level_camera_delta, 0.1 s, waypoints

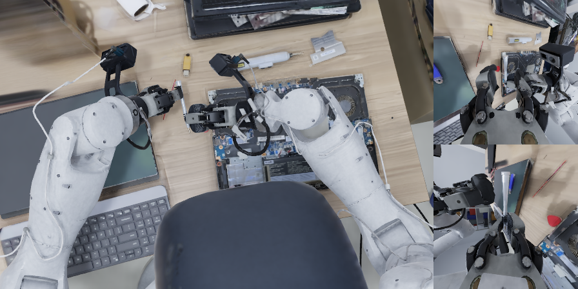R -56 1093 232, -93 38 2, 37 89 26, 8. L -94 1055 271, 48 76 44, 82 -57 11, 35. Camera 1216, 0 99 16, 100 0 0

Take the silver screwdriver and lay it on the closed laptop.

R500500500500500499492 L500501500500500500501
